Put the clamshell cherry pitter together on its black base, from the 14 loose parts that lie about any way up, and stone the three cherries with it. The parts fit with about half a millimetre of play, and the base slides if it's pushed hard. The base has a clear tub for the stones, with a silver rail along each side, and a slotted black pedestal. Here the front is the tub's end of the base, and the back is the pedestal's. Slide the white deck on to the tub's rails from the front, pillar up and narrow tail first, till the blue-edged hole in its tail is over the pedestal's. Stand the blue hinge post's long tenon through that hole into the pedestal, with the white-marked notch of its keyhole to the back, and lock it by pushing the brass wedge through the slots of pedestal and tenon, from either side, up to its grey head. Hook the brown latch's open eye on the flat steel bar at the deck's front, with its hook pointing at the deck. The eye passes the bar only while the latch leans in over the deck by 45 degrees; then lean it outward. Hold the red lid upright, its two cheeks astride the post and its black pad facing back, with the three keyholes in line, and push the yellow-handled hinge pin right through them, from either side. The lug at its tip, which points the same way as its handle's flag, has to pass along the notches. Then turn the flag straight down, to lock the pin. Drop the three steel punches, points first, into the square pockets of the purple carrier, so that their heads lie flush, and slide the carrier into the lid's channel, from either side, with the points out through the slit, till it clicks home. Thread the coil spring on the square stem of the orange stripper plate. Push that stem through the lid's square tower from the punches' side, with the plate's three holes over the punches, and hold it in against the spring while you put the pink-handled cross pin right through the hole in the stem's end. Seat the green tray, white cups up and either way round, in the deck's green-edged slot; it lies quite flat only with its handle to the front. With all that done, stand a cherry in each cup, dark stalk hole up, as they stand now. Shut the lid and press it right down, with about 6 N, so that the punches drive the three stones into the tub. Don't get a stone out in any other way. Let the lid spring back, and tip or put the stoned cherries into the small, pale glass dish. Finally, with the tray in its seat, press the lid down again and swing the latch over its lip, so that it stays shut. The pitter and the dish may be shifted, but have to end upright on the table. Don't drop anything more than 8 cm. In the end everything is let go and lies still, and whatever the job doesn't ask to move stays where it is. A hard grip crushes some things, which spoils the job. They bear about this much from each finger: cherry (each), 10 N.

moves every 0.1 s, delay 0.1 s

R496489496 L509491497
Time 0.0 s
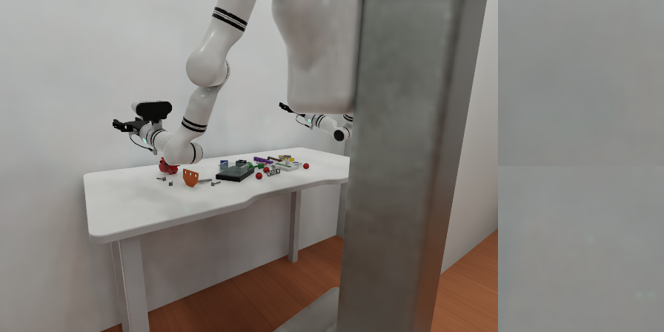C515 R544505568438467571578487561062e604488481 L400519462427481566568495573062e479486398

R493478492499500499500 L518483495
R499483485492500495500e559501455 L523474496495500496500e440450515
R504494482487500491500 L524476498491500492500e450448517
R507502481484501489500 L526481501488500490500
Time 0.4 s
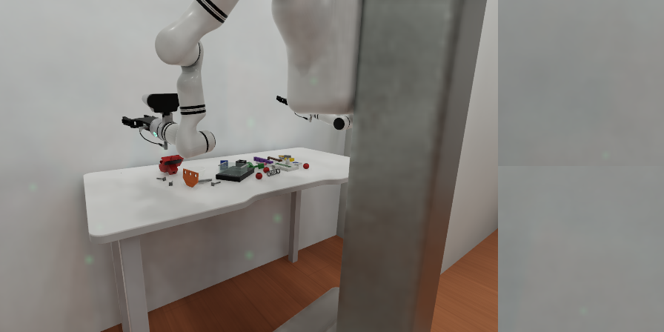C515 R541497562436476573576488564062e621488467 L412516460426493567568496573062e463472402

R507505481484501489500 L525485503487500490500
R506506480484500489500 L526489504487500489500
R505507481484501489500 L527490504487501488500
R505505482484501489500 L528491504487501488500
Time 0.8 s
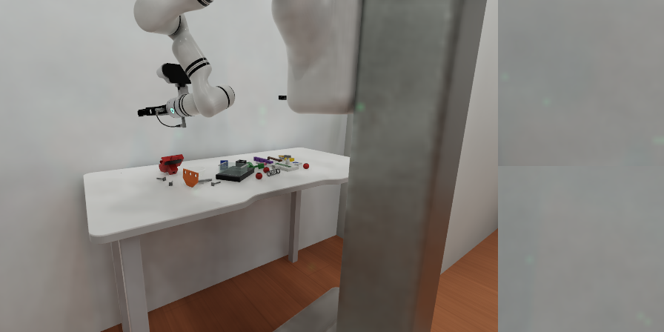C515 R542498555434501575575489565062e631486454 L423513461427516567568500574062e454457408

R503505480483501490500 L527491504487501489500
R503508483484501490500 L526497507487501489500e494468510
R502512486484501490500 L525503510487501489500e497469510
R499520496485501490500 L523508516486501488500
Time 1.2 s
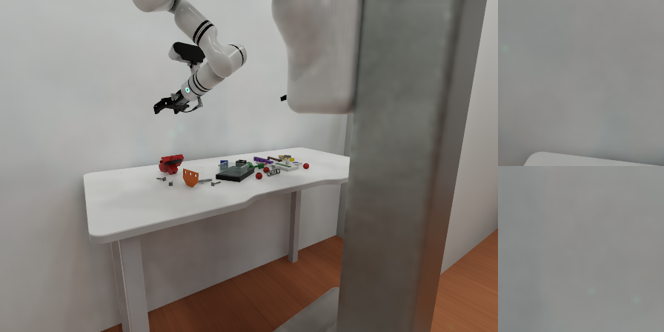C515 R544502548439532572575494566062e628487450 L436512464434544561569503573062e451441415

R494524503485500490500 L522509523486502488500
R490518505485500490500e488505554 L524499523487502489500
R487508504486500490500e486499565 L526490519487502489500
R488495501488500489500 L528483511488502489500
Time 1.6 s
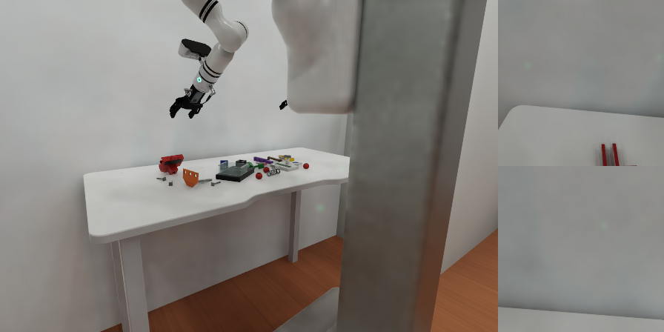C515 R542510549445554564575499566062e623489462 L446515471444565552571506570062e452427419

R488488495488500489500 L528479503489501489500
R489488494493498493500 L518484501493501493500
R493488488493499494500 L517486496494501494500
R499488481489501492500 L523488487491501492500
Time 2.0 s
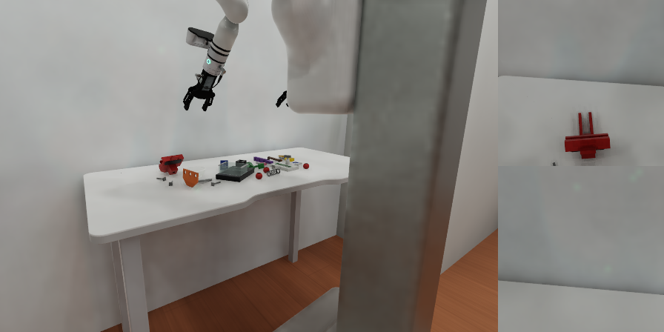C515 R539507546455572553577500564062e611484486 L457509471457581540574506567062e456410419

R496486483492499493500 L522487490493501492500
R500488478492499493500 L521490490493500492500
R506492469489501492500 L525492488491501491500
R504492474492500493500e485477525 L521493491493501492500
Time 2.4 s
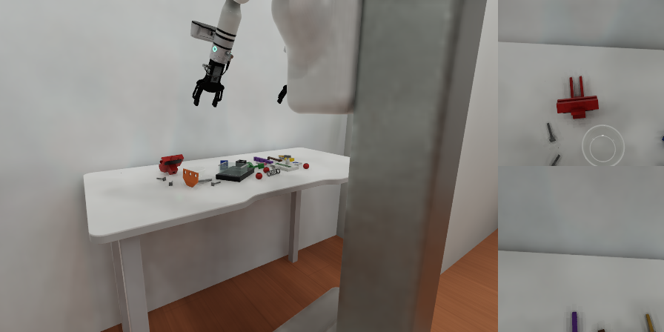C515 R541503536464583542577501563062e602477498 L468506465469590530577506564062e457402416

R507495475493499493500e492477521 L517494498494500493500
R514498472492500492500 L519495502492500492500
R512499470491500492500 L520495504493501491500
R511499476492500492500e504466522 L521496501492501491500
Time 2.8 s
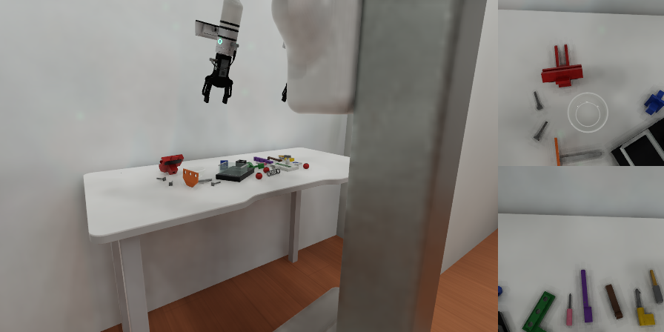C515 R544503525472590532578502562062e598468506 L475504465479595522579504562062e458400416

R509499482492500492500 L520497500492500492500
R507499486493500493500 L518498501493500493500
R504500490496500496500e501484508 L511499501495500495500
R502500492495500496500 L508499501497500496500
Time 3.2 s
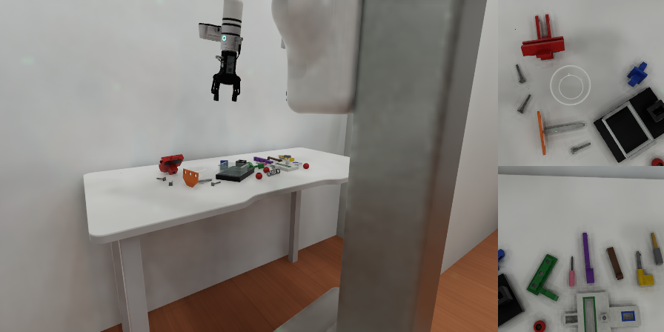C515 R547503517481596522579501561062e598459512 L482503465489599512580501561062e459401418

R501499492494501495500 L509499500497501497500
R501499491494501495500e496482507 L508499499497501497500
R501500491494500495500e500479508 L507499500497500497500
R501499497497501497500 L504499500
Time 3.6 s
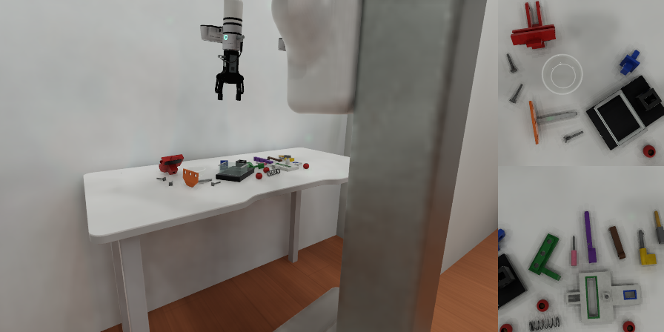C515 R548503513488598514579501561062e597453515 L485502465494600508580500560062e459402419

R500499496497501497500 L503500500
R501500493495500496500e499483505
R501501492495500496500e501479506
R500498499498501498500
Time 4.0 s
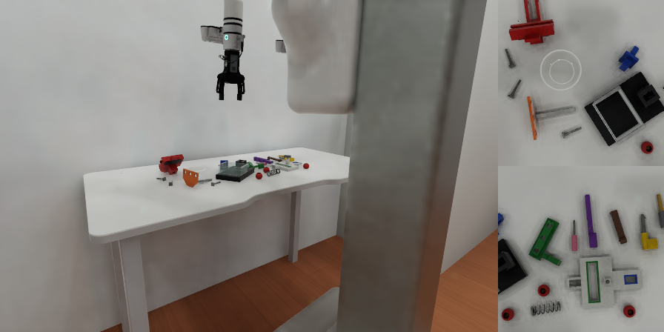C515 R548503510494600507580500560062e596448516 L486502465495600506580500560062e460403420

hold
hold
hold
hold
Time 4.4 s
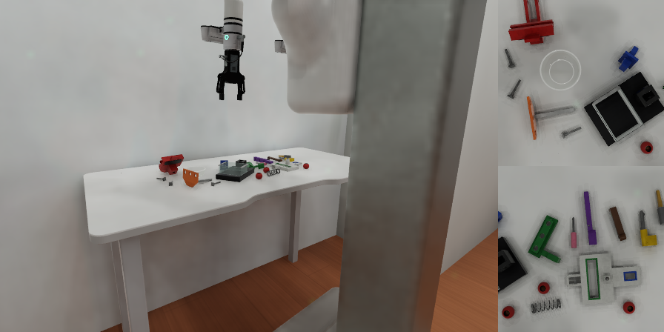C515 R548503511495600507580500560062e596445517 L486502465495600506580500560062e460402420

R493508497500497501483 L500500492
R486515494501495501483 L501500484
R479521490501493502490e494501499 L500500479
R475523489501491503500e494501499 L500500478
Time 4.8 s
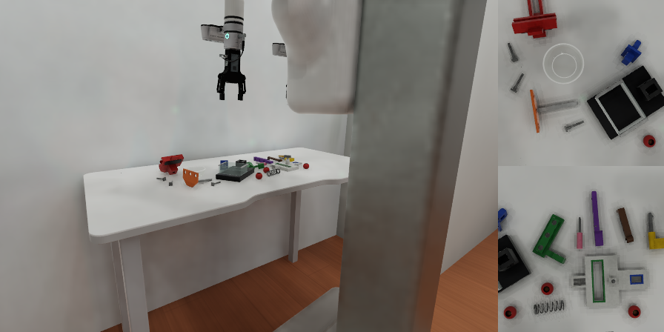C515 R543509508494600507576500565046e594447516 L487502460495600506580500560062e459401417

R477519492501492503500 L500500480
R477520491501492503500 L500499485
R475523489501492503500 L500499487
R475524488501492503500 L500500487
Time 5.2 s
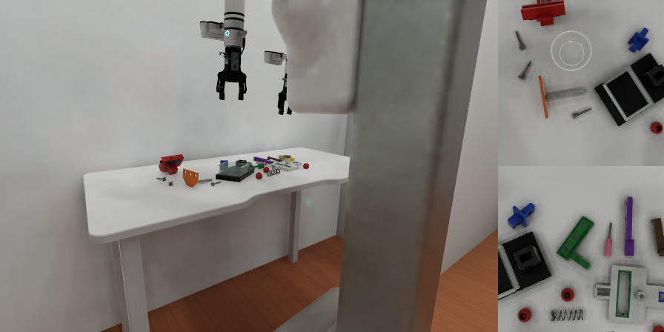C515 R534518505489599508568502574046e591450515 L488502453495600506580500560062e457400413

R474524488501491503500 L499500492
R474524488501491503500 L499500498
R474524488502492503500
R474524488502492502500
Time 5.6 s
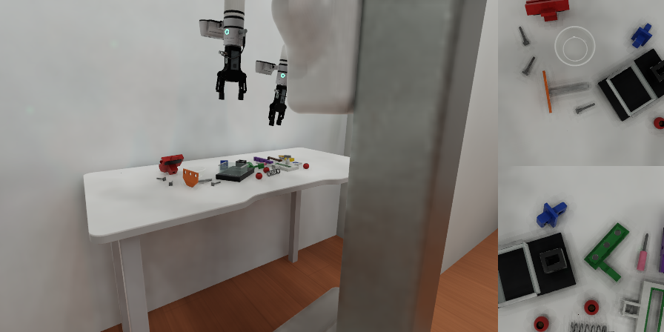C515 R524528501484598509558502581046e586456512 L488502451495600506580500560062e457399412

R474524487502491502500
R474524488502491503500
R476522488501492503500
R479518490501494502500
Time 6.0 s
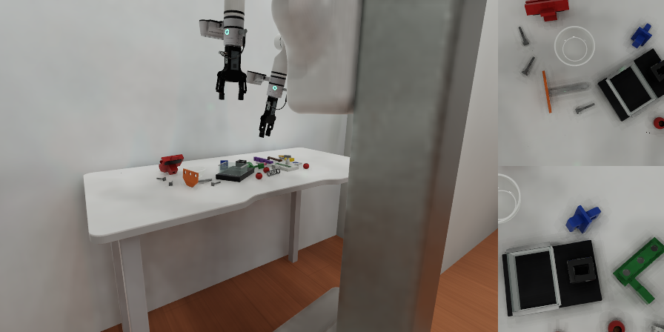C515 R515537497481598509548501588046e581460508 L488502451495600506580500560062e457399412

R483515492501494502500
R486512493501495502500
R491509495501497501500
R492507496
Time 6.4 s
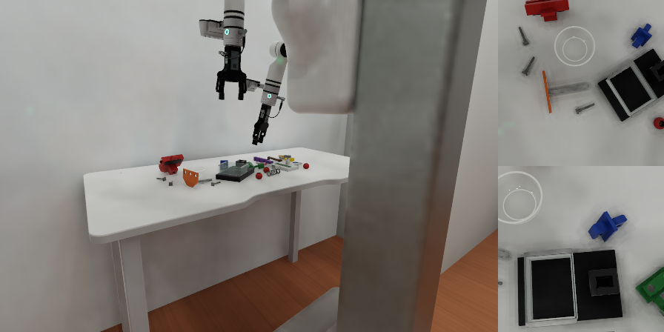C515 R509543494477597509541501591046e577463505 L488502451495600506580500560062e457399411

R493506496501498501500
R494506496
R494505497500498500500
R495505498500497500500
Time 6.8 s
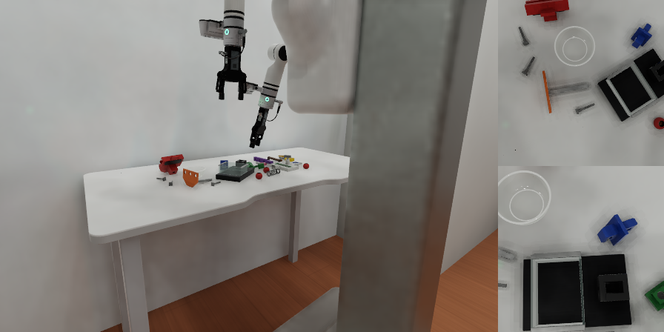C515 R506545493477597510539500592046e576464504 L488502451495600506580500560062e457399411

R494505496
R496505496500499501500
R497502498
hold
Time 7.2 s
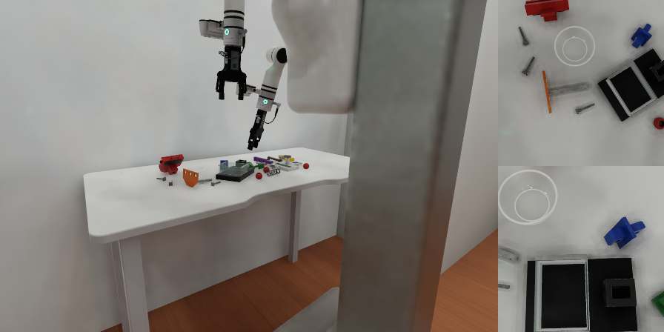C515 R505547492476597509537500593046e575465503 L488502451495600506580500560062e457399411

hold
hold
R490505502
R481510505
R480513504
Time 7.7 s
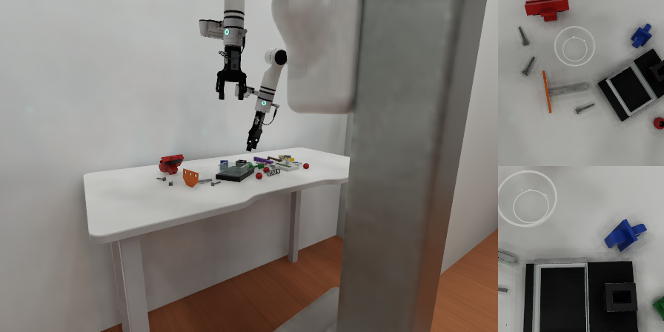C515 R501549494476597510537500593046e573465501 L488502451495600506580500560062e457399411

R483515502
R489517501
R493516499
R497511499
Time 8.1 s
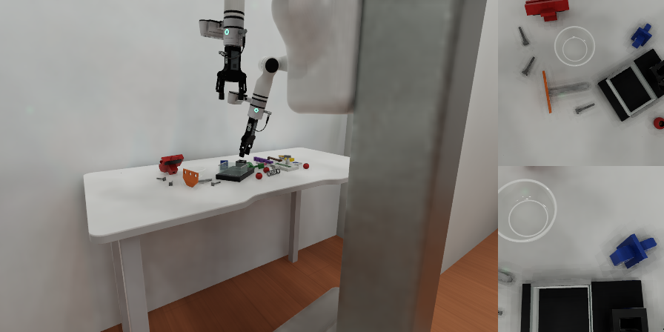C515 R496556495475596509537500593046e569466498 L488502451495600506580500560062e457399411

R497509500
R497510501
R498509500e494496499
R497507500e494495500
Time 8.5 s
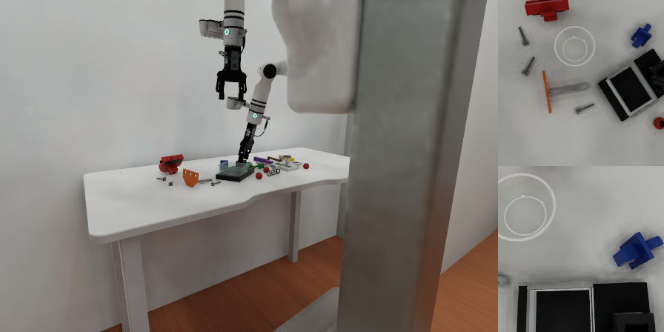C515 R496560495476597509537500593046e567467496 L488502451495600506580500560062e457399411

R496505502
R498506501
R499505499
R499503500
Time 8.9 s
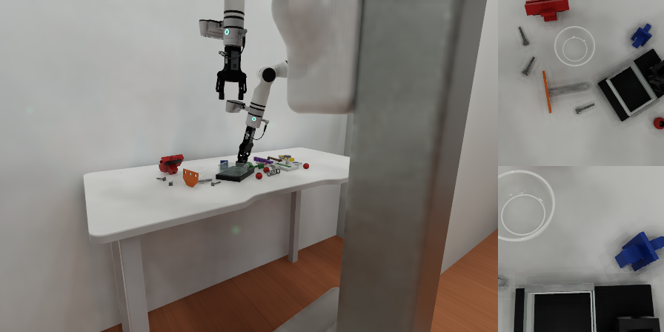C515 R494562495475596509537500593046e566467496 L488502451495600506580500560062e457399411

R499502500
R499502499500500500493
R499501499500500500493e496494502
R500501499500500500479e497494503
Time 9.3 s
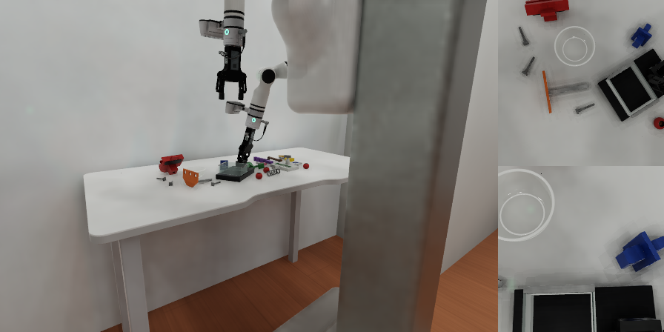C515 R494563495476597509537500593042e566467495 L488502451495600506580500560062e457399411

R498498502500500500482
R498499501500500500487
R498499501500500501487
R498499501500500501487
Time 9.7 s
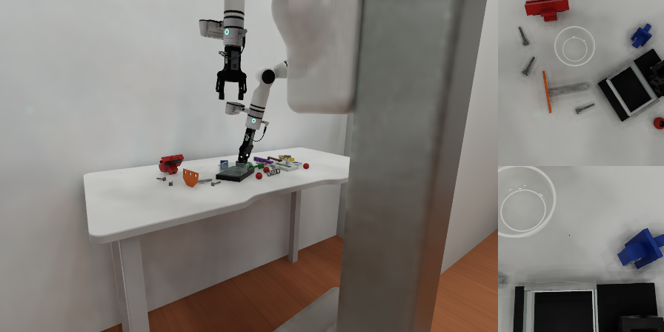C515 R495563495476597509537500593036e565466496 L488502451495600506580500560062e457399411

R498499501
R499499501
R499499501
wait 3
R501499497501499500490
R503499494501498500490
R505499491500496500490
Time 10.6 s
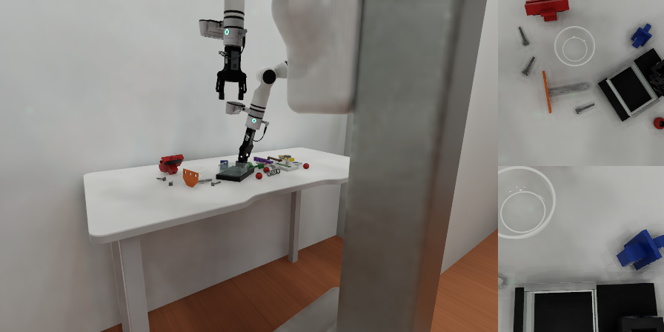C515 R495563495475596510536500593036e566466496 L488502451495600506580500560062e457399411

R506500490499497499490
R505499490499497500490
R504499490500497500490
R503500491e499496503
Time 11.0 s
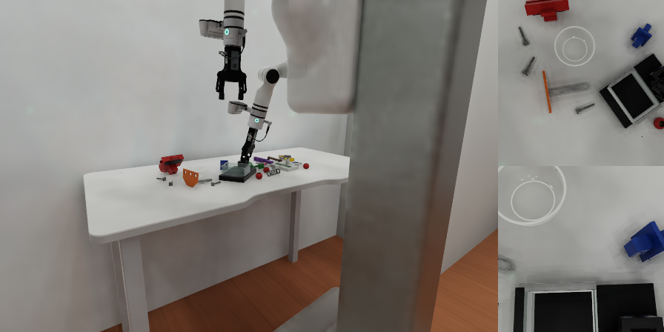C515 R497563492475596509532499595036e567466498 L488502451495600506580500560062e457399411

R503500491499497500490e499495503
R504500490499496500490
R504500490
R502500493
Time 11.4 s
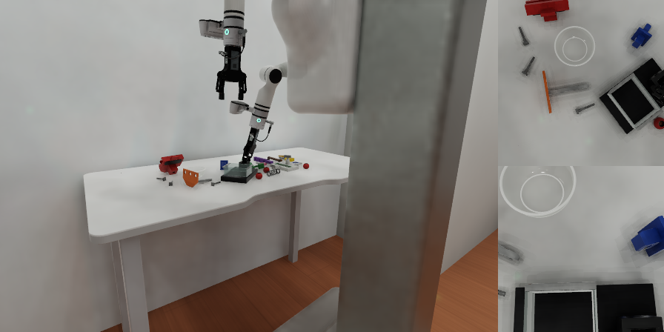C515 R498562491474596509529499596036e568465499 L488502451495600506580500560062e457399411

R501500495
R501501495
R501501495
R501500495
R501500496
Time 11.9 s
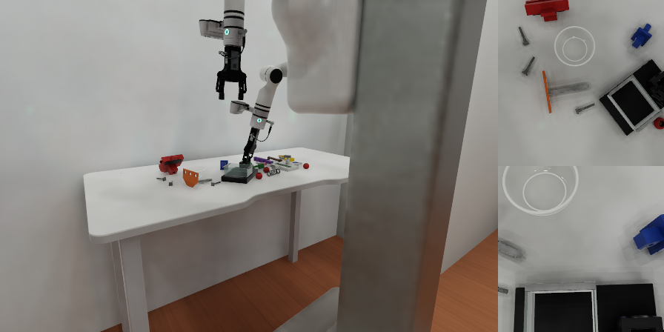C515 R498562490474596509529499596036e568465499 L488502451495600506580500560062e457399411

R500501497
hold
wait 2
R499502500
R498503502
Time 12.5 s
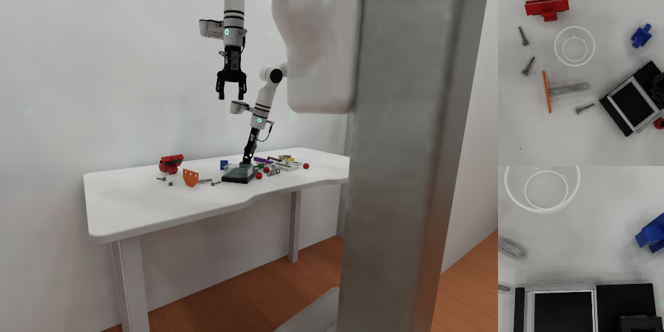C515 R498563490475596508529499596036e568465499 L488502451495600506580500560062e457399411

R498503501500500500514
R499502501500500500511
R501501501500500500508
R503501505
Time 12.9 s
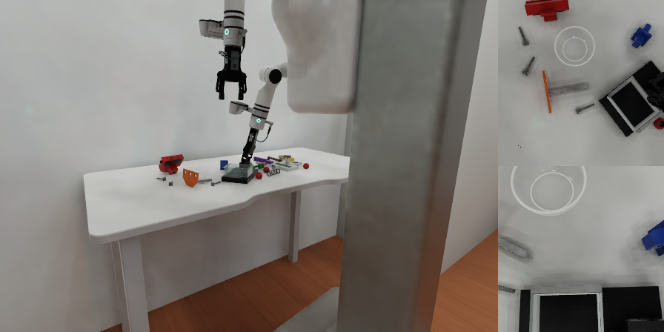C515 R497563489474596507528501596046e567465498 L488502451495600506580500560062e457399411

R502501505
R503502505
R505494504
R506485502
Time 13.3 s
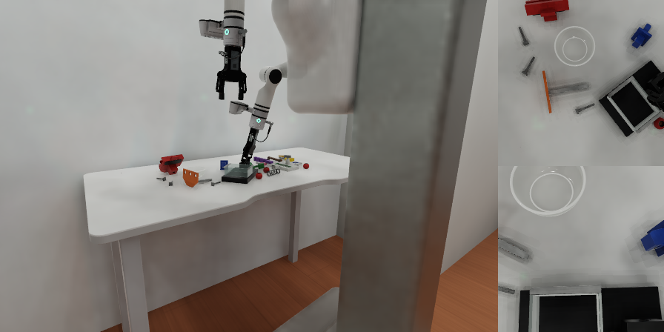C515 R498562489474596507528501596046e568464499 L488502451495600506580500560062e457399411

R507477501
R507473501
R504484503
R501495504
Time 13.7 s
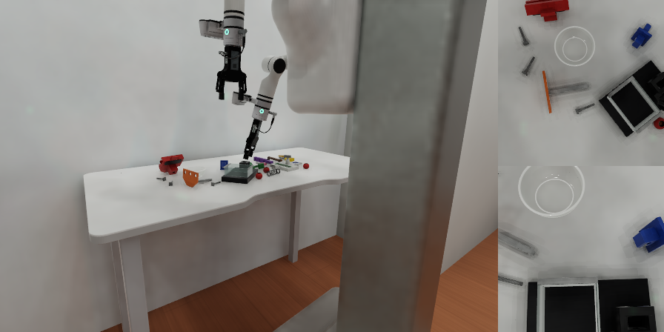C515 R500554489474596507528500596046e570461502 L488502451495600506580500560062e457399411

R501500502
hold
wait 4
R510500505501503500475
R520500508502507501475
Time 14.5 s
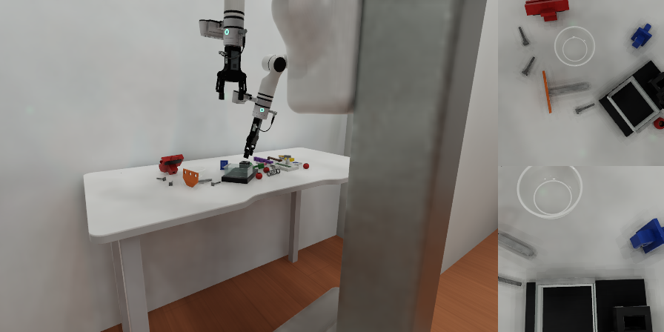C515 R501553489474596508529500596042e571461503 L488502451495600506580500560062e457399411

R530502511503509502485
R534502513504510503500
R532502513503509502500
R531501512503509502500
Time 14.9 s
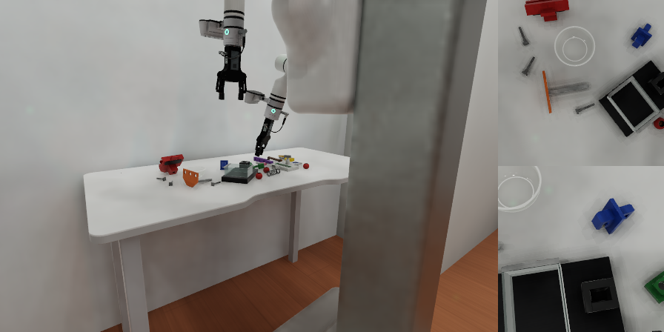C515 R513554494472595516543497590022e582464506 L488502451495600506580500560062e457399411

R533501513503510503500
R536502512503511503500
R525502509502507502500
R525502508502506502500
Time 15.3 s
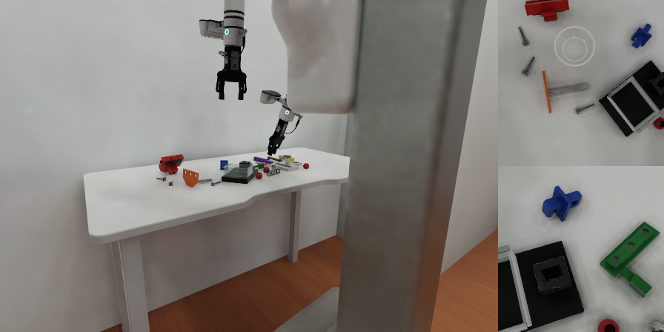C515 R524554498471593523555496584022e593466507 L488502451495600506580500560062e457399411

R530500511502510504500
R537502512502511504500
R525502508502507503500
R523502507502506502500
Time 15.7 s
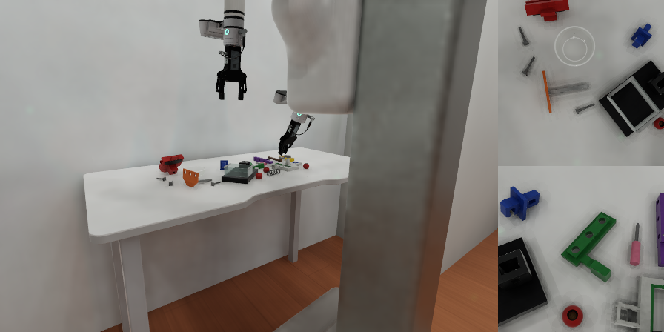C515 R537554503469590530566497575022e606469505 L488502451495600506580500560062e457399411

R522500507502507503500
R524501507501507502500
R519501506501505502500
R515501504501504502500e522505488
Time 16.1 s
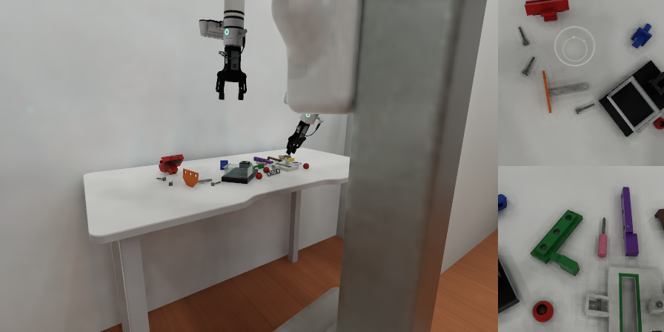C515 R544554506469588535572498569022e614469503 L488502451495600506580500560062e457399411

R512501502500503502500e519505487
R509501501500503502500
R508501502
R507500502500502501500
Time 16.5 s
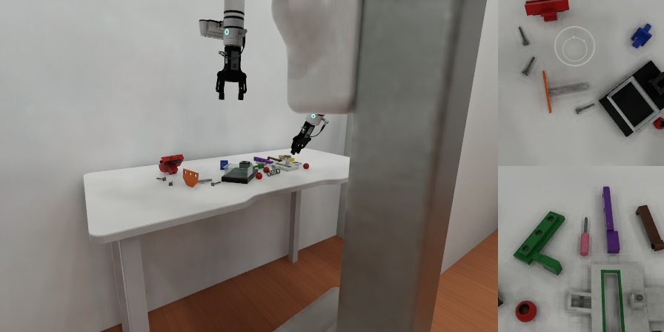C515 R549554507468587537575499566022e622470499 L488502451495600506580500560062e457399411

R508500502500503501500
R508500501
R506501500500501501500
R503501500e506504492
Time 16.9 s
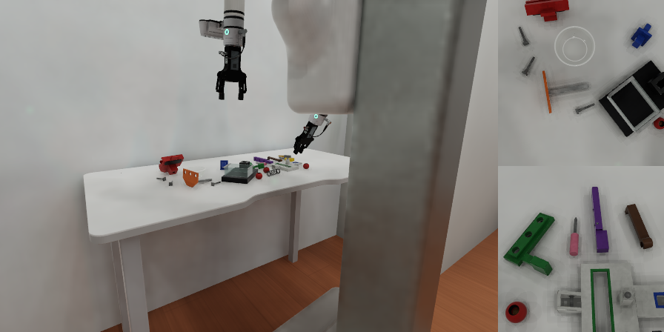C515 R551554508468586539577500564022e625470498 L488502451495600506580500560062e457399411

Re503504494
hold
R499500498
R499500498
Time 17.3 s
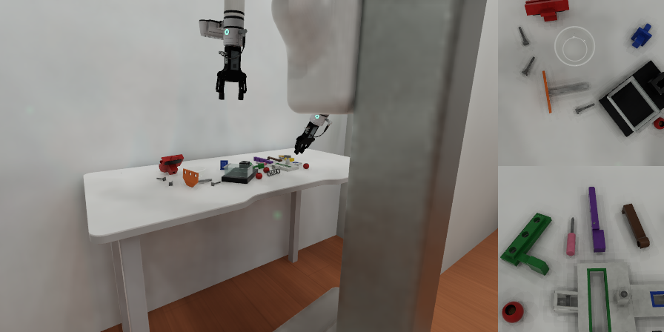C515 R552554509468586539577500564022e626470497 L488502451495600506580500560062e457399411

hold
hold
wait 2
R492504510
R484509520
